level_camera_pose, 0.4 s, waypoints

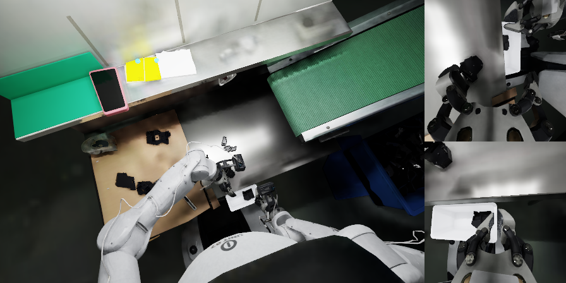R 215 963 24, -34 66 67, 93 14 34, 5. L 83 896 57, 57 79 -20, 21 -38 -90, 120. Camera 928, 0 96 26, 100 0 0
R554741256466566567593514534005 L521724264557579480521462410120

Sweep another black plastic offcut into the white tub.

R554741256466566567593514533000 L526723253559573467513450414120
